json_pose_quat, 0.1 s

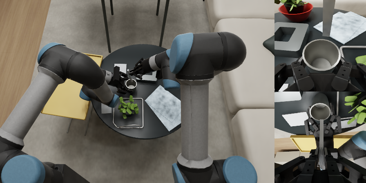R 576 3 203, 12 70 -71, -99 17 -1, 9. L 584 14 33, -1 -82 -57, -100 0 0, 61. Camera -114 -2 1284, 47 -2 -88, 0 -100 2
{"right": {"position": [0.576, 0.003, 0.203], "rotation": [0.294, -0.596, 0.706, 0.244], "gripper": 0.009}, "left": {"position": [0.584, 0.014, 0.033], "rotation": [0.329, 0.626, -0.628, 0.325], "gripper": 0.061}}

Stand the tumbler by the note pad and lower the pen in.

{"right": {"position": [0.586, 0.011, 0.184], "rotation": [0.320, -0.582, 0.698, 0.268], "gripper": 0.000}, "left": {"position": [0.583, 0.016, 0.027], "rotation": [0.329, 0.627, -0.627, 0.325], "gripper": 0.021}}
